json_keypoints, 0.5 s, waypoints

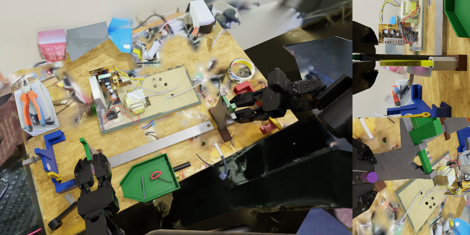R 468 -228 78, 27 72 -64, 94 -35 0, 19. L 373 210 153, 93 16 -34, -17 99 0, 12. Camera 157 24 823, 40 -9 -91, -21 -98 0
{"right": {"points": [435.8, -314.4, 154.6, 450.2, -221.3, 77.8, 486.5, -235.0, 77.8]}, "left": {"points": [262.3, 190.7, 194.6, 370.7, 225.4, 153.3, 376.1, 193.7, 153.4]}}

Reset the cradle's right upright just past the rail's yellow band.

{"right": {"points": [434.7, -302.3, 154.9, 457.9, -212.5, 78.1, 476.6, -219.5, 78.2]}, "left": {"points": [262.4, 192.3, 194.4, 371.6, 222.0, 153.4, 375.1, 202.3, 153.4]}}
